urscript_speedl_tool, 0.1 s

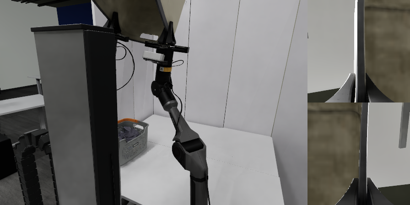R 52 -72 672, 11 -99 -10, 90 14 -42, 5. L -156 -120 777, 24 -96 -16, 83 29 -47, 5. Camera 758, 0 29 96, 100 0 0

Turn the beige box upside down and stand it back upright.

speedl(in_tool([-0.124, 0.016, -0.050, -0.17, -0.47, 0.03]), a=5) # right
rq_move(255) # right
speedl(in_tool([-0.125, 0.011, -0.013, -0.14, -0.46, 0.01]), a=5) # left
rq_move(255) # left
